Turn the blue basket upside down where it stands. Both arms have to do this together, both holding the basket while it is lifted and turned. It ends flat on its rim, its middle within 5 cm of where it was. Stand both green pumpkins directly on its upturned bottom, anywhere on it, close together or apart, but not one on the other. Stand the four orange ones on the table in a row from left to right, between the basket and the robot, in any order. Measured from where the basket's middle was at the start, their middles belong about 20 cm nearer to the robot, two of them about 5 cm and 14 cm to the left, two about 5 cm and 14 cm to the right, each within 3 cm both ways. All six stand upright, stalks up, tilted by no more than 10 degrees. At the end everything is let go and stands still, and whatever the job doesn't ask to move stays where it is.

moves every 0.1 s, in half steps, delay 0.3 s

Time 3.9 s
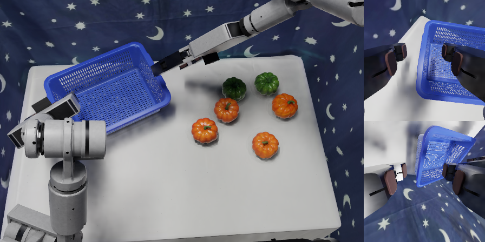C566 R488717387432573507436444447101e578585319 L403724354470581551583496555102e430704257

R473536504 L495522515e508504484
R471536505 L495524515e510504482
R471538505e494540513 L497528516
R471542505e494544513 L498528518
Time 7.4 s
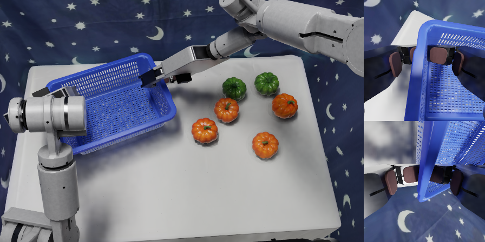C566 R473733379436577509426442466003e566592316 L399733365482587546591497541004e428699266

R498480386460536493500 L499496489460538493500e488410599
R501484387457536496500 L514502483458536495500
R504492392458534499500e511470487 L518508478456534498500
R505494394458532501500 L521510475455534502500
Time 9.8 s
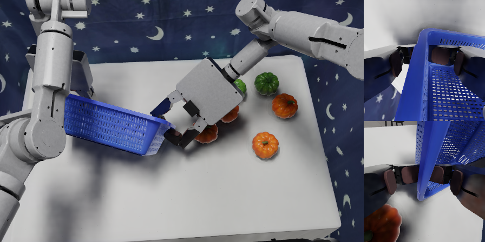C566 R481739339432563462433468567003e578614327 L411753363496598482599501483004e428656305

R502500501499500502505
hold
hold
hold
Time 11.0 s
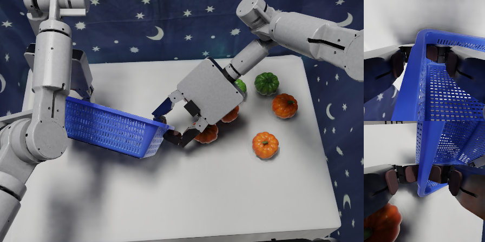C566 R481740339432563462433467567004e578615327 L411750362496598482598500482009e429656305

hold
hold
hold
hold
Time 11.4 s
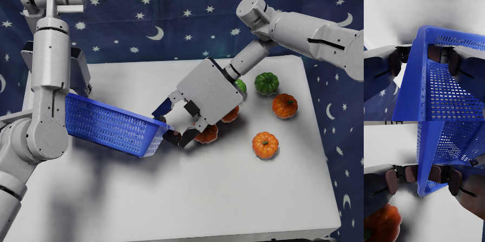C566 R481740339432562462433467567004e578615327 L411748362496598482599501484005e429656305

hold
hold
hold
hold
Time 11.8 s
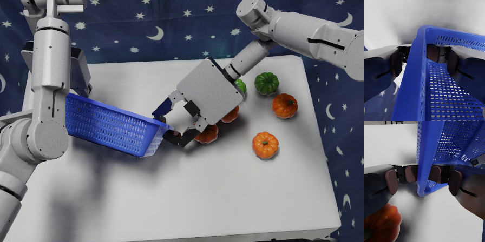C566 R481740339432562462433468567004e578615327 L411748362496598482598501483008e429656305

hold
hold
hold
hold
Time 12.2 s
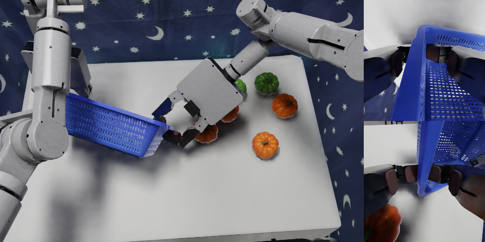C566 R481740339432562462433468567004e578615327 L412748362496598482599501484007e429656305

hold
hold
hold
hold
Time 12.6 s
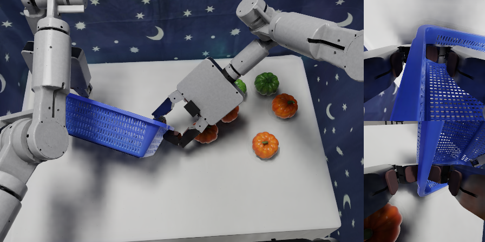C566 R481740339432562462433468567004e578615327 L412748362496598482599501483008e429656305

hold
hold
hold
hold
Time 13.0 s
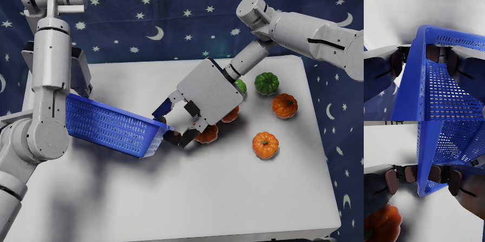C566 R481740339432562462433468567004e578615327 L412748362496598482599501483006e429656305

hold
hold
hold
hold
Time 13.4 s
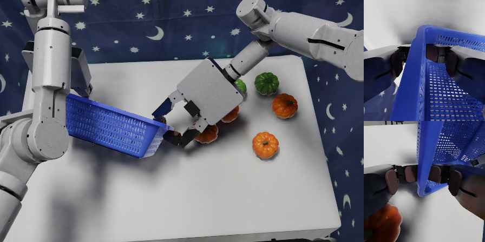C566 R481740339432562462433468567004e578615327 L412748362496598482598501482007e429656305

hold
hold
hold
hold
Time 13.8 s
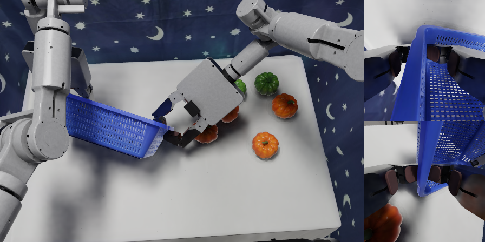C566 R481740339432562462433468567004e578615327 L412748362496598482599501483006e429656305

hold
hold
hold
hold
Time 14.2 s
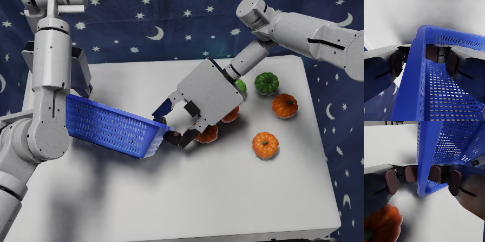C566 R481740339432562462433468567004e578615327 L412748362496598482599501483007e429656305

hold
hold
hold
hold
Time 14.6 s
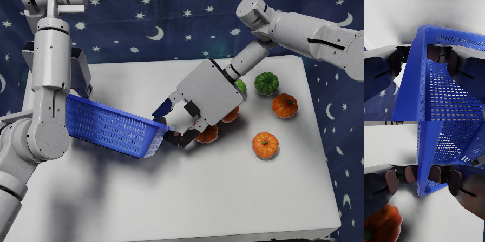C566 R481740339432562462433468567004e578615327 L412748362496598482599501483007e429656305

hold
hold
hold
hold
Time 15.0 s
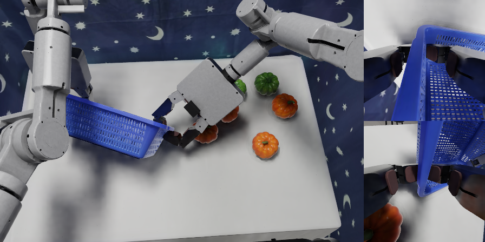C566 R481740339432562462433468567004e578615327 L412748362496598482598501482009e429656305

hold
hold
hold
hold
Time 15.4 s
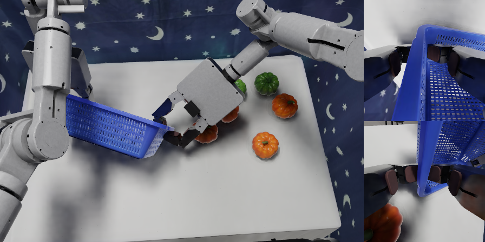C566 R481740339432562462433468567004e578615327 L412748362496598482598501482009e429656305

hold
hold
hold
hold
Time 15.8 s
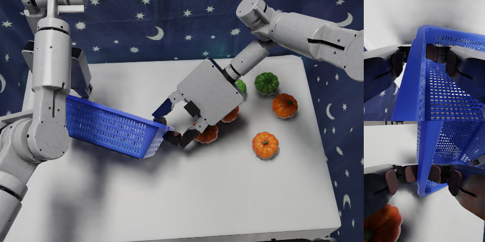C566 R481740339432562462433468567004e578615327 L412748362496598482598500482010e429656305

hold
hold
hold
hold
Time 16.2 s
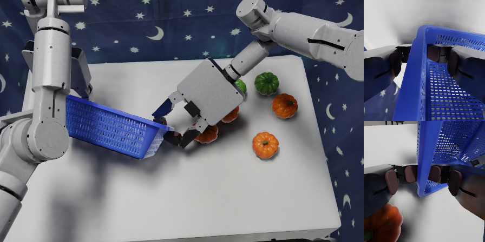C566 R481740339432562462433468567004e578615327 L412748362496598482598501483008e429656305

hold
hold
hold
hold
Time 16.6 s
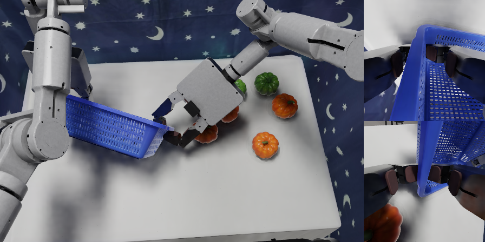C566 R481740339432562462433468567004e578615327 L412748362496598482599501483006e429656305

hold
hold
hold
hold
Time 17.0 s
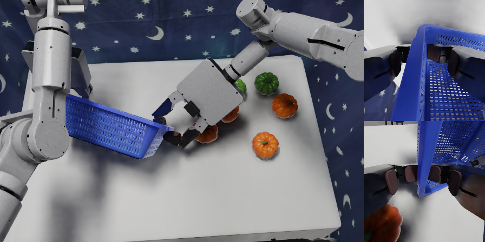C566 R481740339432562462433468567004e578615327 L412747362496598482599501483007e429656305

hold
hold
hold
hold
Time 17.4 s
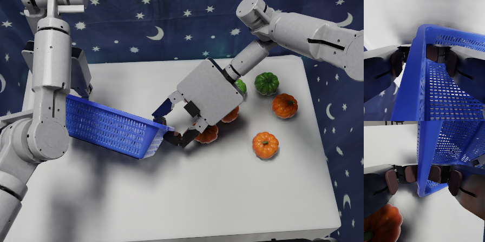C566 R481740339432562462433468567004e578615327 L412747362496598483599501484006e429656305

hold
hold
hold
hold
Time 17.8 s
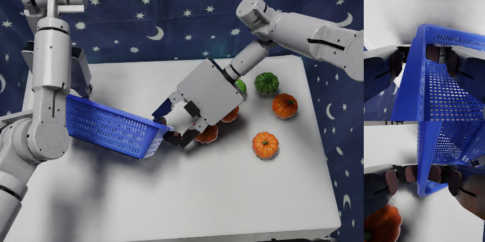C566 R481740339432562462433468567004e578615327 L412747362496598482598500482008e429656305

hold
hold
hold
hold
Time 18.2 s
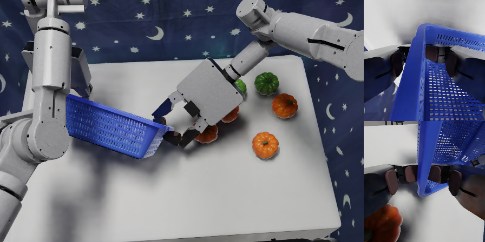C566 R481740339432562462433468567004e578615327 L412747362496598483599501483008e429656305

hold
R500500500498500499540 L500490500500502500540
R502498501498500499540 L500480500500502500540
R505494504500500500540 L501472503500500500540
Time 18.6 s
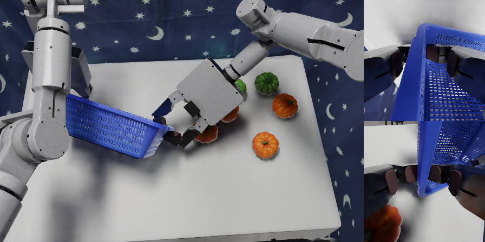C566 R481740339432562462433468567004e578615327 L412747362496598483599501483007e429656305

R509492505500500500540 L501468504500498500540
R515480511497508497540 L501466515502488501538
R518470516496514494522 L501466521503478499520
R525450525492526491506 L501460536504460495505
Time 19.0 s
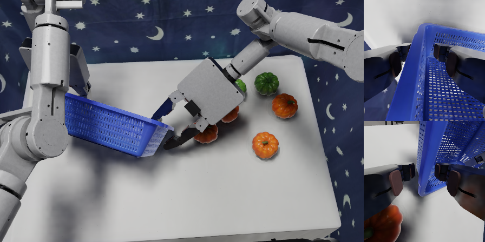C566 R483740339432562462433469568090e579612327 L411742363496598482599501483090e428652306

R531438529487538489500 L503456549506446494500
R534434532487542489500 L500452552506442494500
R534436530487542487500 L497452547506440494500
R532450517485540487500e512404462 L487454534506440494500
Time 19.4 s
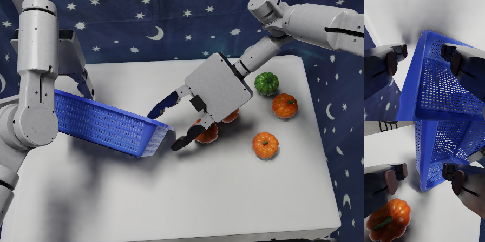C566 R487731343430564470445477580101e583600326 L412735369503599484600499509100e425646309

R530464506485540489500 L479458518506442494500e500494500
R528478497487542489500 L476462509506440494500e510506495
R528480492487542487500 L480466504506440494500
R526480492485538487500 L474470502506442494500
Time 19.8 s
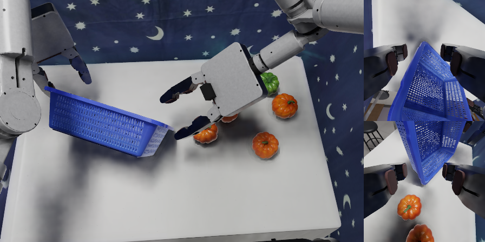C566 R494721347429569487475492597101e588577318 L408723377513599495582492556101e421641311

R523482493487536489500 L476472503506444494500
R515486494492526493500 L482480503503460497500
R509490497495516496500 L489488501501476498500
R503496499497508497500 L496494501501490498500
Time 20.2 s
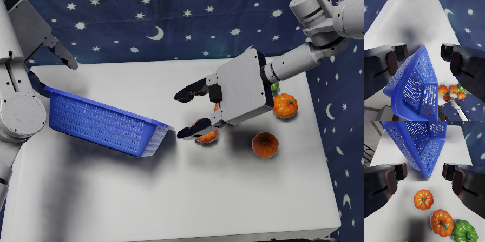C566 R500718346433574499501502600101e588567311 L403717377518598505555486582101e422642310

hold
hold
hold
hold
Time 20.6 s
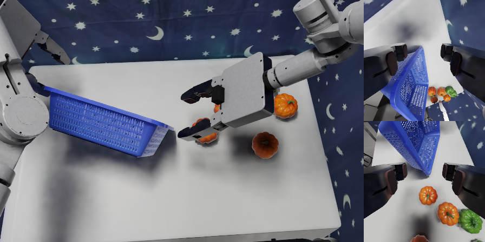C566 R501717345435576502508504600101e587562307 L402716378518598507546485587101e423643310

R496502492498508499460 L494502492501488498460
R495504484495514496460 L489502484501480498460
R492510461490526492466 L476506469503462497460
R487514449487536489460 L466510457505446497460
R481516437485536489500 L467516447504446495496e519564473
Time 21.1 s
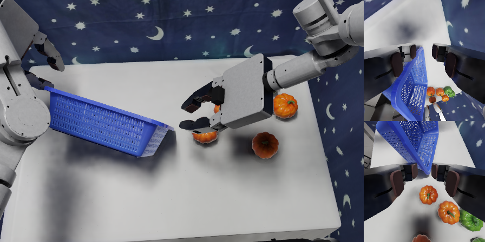C566 R501718343437578506518507598040e583559302 L400716375518598511536483592039e425647308

R474516439487536489494 L472516444504448495495e514564471
R450520441492522493493e458492467 L488520433503466499508
R430522445497508495500e466510493 L517524421500484500500
R429516466 L534518440500494500500
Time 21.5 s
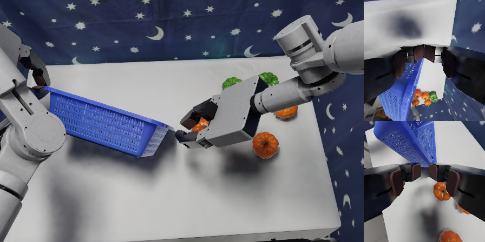C566 R497721333445582513542514590014e575555295 L393718366516597519501480598014e430655304

R437508486498500499506 L542510461e514546469
R455504502e477514499 L538504479e497542476
R467502506e496512511 L524506485
R475498505 L517502493
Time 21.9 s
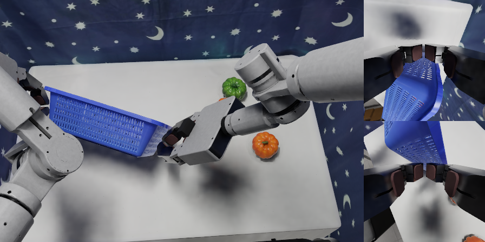C566 R484724326447584514547515587015e567556291 L400721353516597521494480598011e436664298

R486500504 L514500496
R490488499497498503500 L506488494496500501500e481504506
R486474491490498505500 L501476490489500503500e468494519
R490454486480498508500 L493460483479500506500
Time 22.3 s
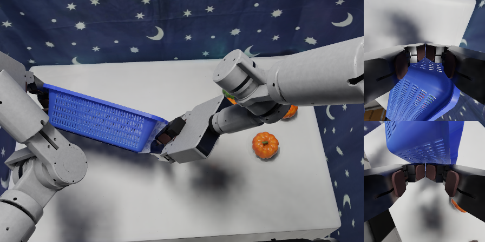C566 R481725327449585514547514587014e564557290 L402721352514597522493479598014e436668296

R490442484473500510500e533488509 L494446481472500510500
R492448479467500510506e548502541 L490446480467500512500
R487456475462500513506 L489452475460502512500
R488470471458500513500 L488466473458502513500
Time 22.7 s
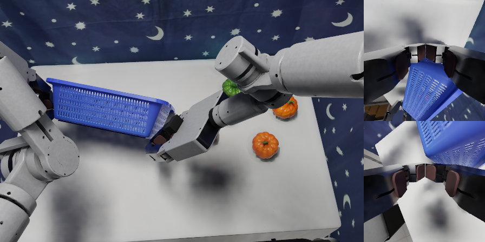C566 R478717323443582502545529585010e567557291 L404715348511599506494494600014e431662300

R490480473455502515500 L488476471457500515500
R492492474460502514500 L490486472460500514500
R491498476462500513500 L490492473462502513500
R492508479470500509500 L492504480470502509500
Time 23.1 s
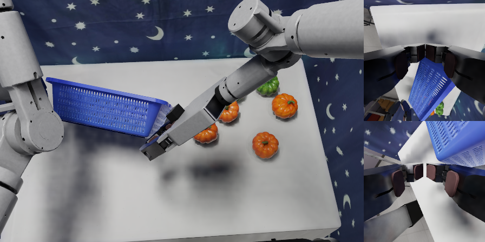C566 R475709316435573478540558571013e575563303 L402708341501597475493525597014e427647308

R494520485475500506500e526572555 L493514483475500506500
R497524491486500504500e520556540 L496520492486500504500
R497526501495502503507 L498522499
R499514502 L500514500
